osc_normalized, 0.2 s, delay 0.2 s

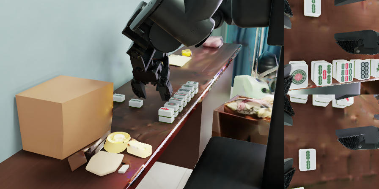R 314 9 64, -1 48 -88, 100 2 -1, 56. L 259 98 63, 0 -48 -88, -100 -2 1, 61. Camera -135 1104 478, 38 -86 -35, -92 -40 0

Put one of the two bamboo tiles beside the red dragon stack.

[0.073, -0.044, 0.001, 0.000, 0.000, 0.000, -0.33, 0.124, -0.069, -0.004, 0.000, 0.000, 0.000, -0.50]
